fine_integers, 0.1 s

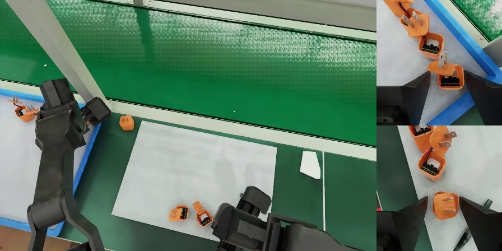R 223 98 25, 24 30 -92, 78 -62 0, 51. L 535 463 29, 42 27 -87, 55 -83 0, 53. Camera 218 196 681, 39 -6 -92, -15 -99 0
22268,9779,2485,-26358,-12710,-5291,5125,53545,46270,2928,-27779,-8406,-7405,5348

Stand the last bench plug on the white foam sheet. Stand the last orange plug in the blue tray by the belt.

21884,9419,3544,-26344,-12701,-5313,5283,52978,45935,3994,-27741,-8375,-7469,5103
